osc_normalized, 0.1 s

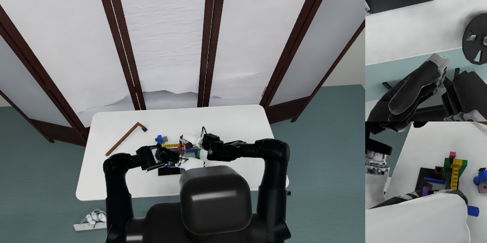R 420 37 184, -23 61 -76, 97 24 -9, 8, tips -18 145 183, -14 174 188, -25 143 149, -46 148 144, -68 151 138. L 290 -43 79, -44 -7 -90, -11 -99 13, 13, tips 45 122 188, 46 178 194, 49 130 149, 69 134 140, 89 138 129. Camera -104 41 1182, 57 -2 -82, -4 -100 -1

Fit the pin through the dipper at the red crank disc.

[0.000, 0.000, 0.000, 0.000, 0.000, 0.000, 1.00, 0.000, 0.000, 0.000, 0.000, 0.000, 0.000, 0.000, 0.000, 0.000, 0.000, 0.000, 0.000, 0.000, 0.000, 0.000, -0.011, 0.023, 0.028, 0.004, 0.127, 0.118, 1.00, 0.000, 0.000, 0.000, 0.000, 0.000, 0.000, 0.000, 0.000, 0.000, 0.000, 0.000, 0.000, 0.000, 0.000, 0.000]
